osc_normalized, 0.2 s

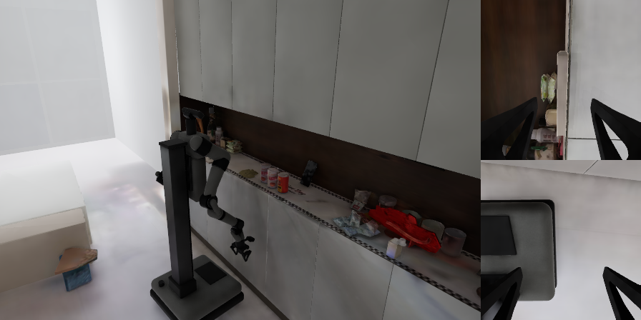R 180 -271 -429, 8 0 -100, 0 -100 0, 89. L 343 353 5, 94 -35 -1, -1 0 -100, 58. Base. Camera -946 -1529 849, 62 70 -34, 75 -66 0

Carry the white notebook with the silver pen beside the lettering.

[0.000, 0.000, 0.000, 0.000, 0.000, 0.000, -0.99, 0.014, 0.005, 0.014, 0.002, -0.010, 0.000, 0.14, 0.000, 0.000, 0.000]
